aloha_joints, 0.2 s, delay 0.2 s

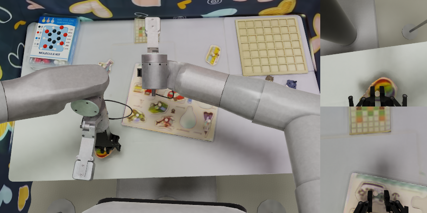R joints 66 6 -90 -73 130 15 -67, 482 54 30, 40 7 -92, 3 -100 -7, 21. L joints -100 42 129 -111 -1 -32 -65, 230 183 52, -36 4 -93, 7 100 1, 8. Camera 135 13 839, 28 1 -96, 1 -100 -1
[-1.743, 0.740, 2.249, -1.939, -0.010, -0.563, -1.141, 0.12, 1.149, 0.104, -1.572, -1.278, 2.272, 0.257, -1.174, 0.31]

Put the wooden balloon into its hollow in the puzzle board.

[-1.786, 0.593, 2.233, -1.849, -0.224, -0.399, -1.131, 0.00, 1.176, 0.220, -1.531, -1.411, 2.315, 0.215, -1.264, 0.31]
